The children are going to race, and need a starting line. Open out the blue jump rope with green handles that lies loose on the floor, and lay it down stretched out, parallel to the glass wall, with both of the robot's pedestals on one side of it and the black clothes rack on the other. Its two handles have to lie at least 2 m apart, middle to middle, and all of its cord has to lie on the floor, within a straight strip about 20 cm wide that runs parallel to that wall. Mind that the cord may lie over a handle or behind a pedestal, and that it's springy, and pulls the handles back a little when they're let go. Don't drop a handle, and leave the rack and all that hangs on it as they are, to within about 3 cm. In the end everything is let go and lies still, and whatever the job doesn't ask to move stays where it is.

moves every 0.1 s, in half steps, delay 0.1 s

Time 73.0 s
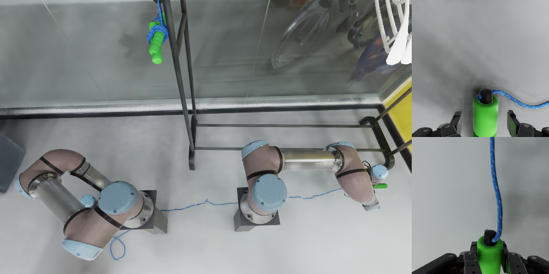C560 R762854355534594500497501600032 L318874305477595480566500425061

L502504500498500500460
L502502500498500500460
hold
L500502500500500500460
L500500500500500500466
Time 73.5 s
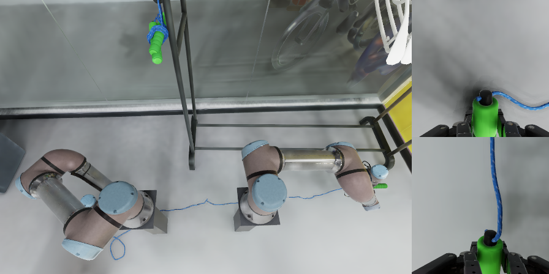C560 R762854355534594500497501600032 L318874305476595479566500425032

L500500500500500500469
L500500500500500500469
L500500500500500500469
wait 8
L498474500
L495450503
L482406510
